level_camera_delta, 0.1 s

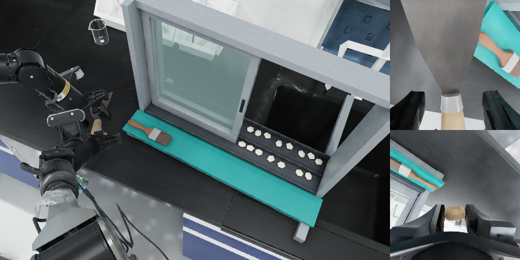R -219 696 409, 8 70 71, -95 26 -16, 26. L -228 696 466, 42 91 5, 90 -42 13, 47. Camera 817, 3 84 54, 100 -4 0

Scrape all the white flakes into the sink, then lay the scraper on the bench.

R502497499501501500474 L489486517502501500509
